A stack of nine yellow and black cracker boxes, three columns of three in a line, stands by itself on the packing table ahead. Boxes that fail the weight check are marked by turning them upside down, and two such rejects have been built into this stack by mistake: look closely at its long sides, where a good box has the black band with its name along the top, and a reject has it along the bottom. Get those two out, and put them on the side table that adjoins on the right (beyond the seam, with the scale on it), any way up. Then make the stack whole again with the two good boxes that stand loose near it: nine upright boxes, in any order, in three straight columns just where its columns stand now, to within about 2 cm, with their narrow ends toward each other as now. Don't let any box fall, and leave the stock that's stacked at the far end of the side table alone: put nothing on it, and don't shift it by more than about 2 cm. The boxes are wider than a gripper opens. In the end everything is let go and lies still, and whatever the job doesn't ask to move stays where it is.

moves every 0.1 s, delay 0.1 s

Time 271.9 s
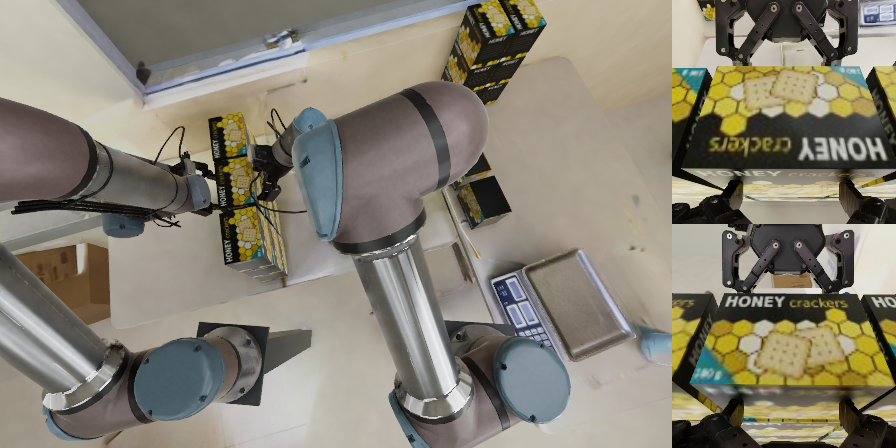C573 R430716346438577486479501598088 L407716341551585512520502402088

R506497499 L493498499
R511497500 L487498498
R517497501 L483497497
R519494503 L480495496
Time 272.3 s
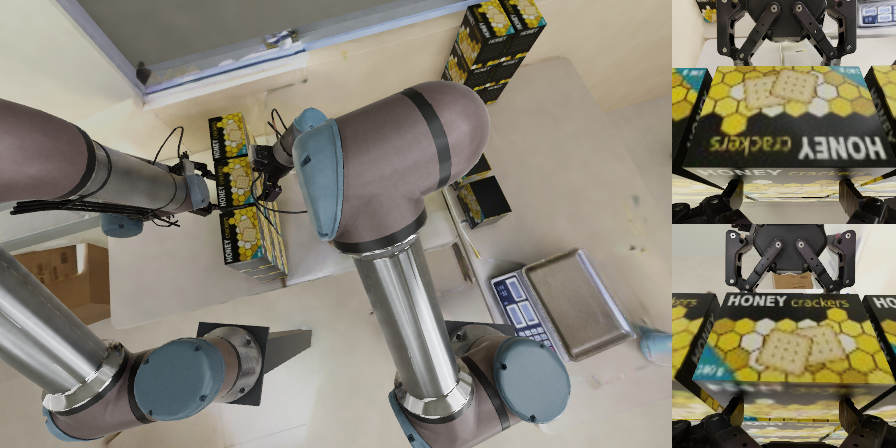C573 R431716346438577486479500598088 L406716340552585512519502402088

R519491503 L480491496
R517486503 L482487497
R515482503 L483483497
R514479502 L485480498
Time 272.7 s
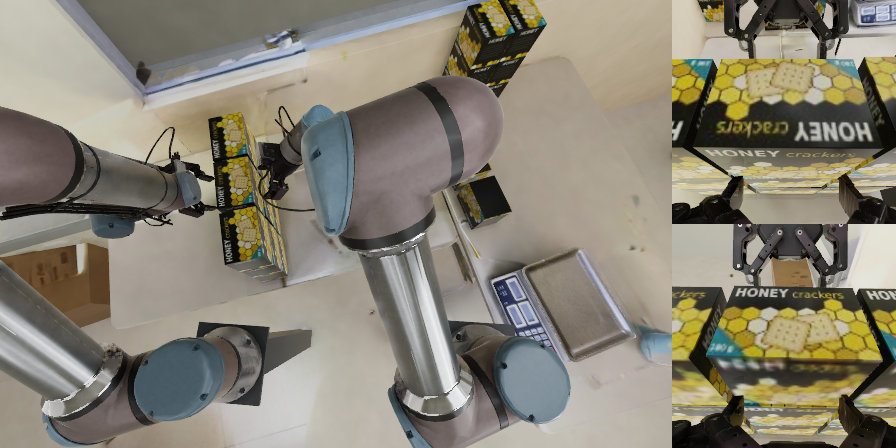C573 R436715347438577486479501598088 L402714339552585512519502402088

R511482502 L488482498
R509480501 L490481499
R508479501 L491480499
R507477501 L491478499
